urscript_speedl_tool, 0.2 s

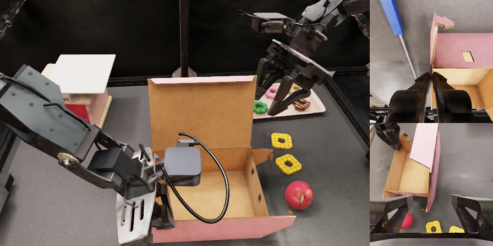R 153 366 444, -53 79 -30, -18 24 95, 63. L -25 458 250, 51 86 2, -5 0 100, 2. Camera 530, 0 69 73, 100 0 0

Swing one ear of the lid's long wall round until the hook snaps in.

speedl(in_tool([-0.089, 0.047, 0.059, -0.40, 0.53, -0.19]), a=5) # right
rq_move(0) # right
speedl(in_tool([0.000, 0.000, 0.000, 0.00, 0.00, 0.00]), a=5) # left
rq_move(255) # left
